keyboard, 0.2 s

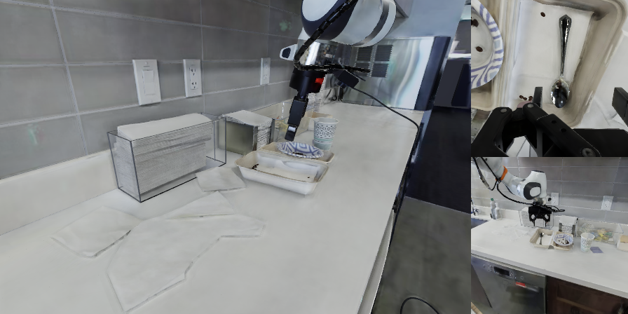R 145 187 612, -17 99 4, -30 -1 -95, 75. Camera 329, 0 38 92, 100 -1 0

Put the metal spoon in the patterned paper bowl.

> a5 f27 w3 x40
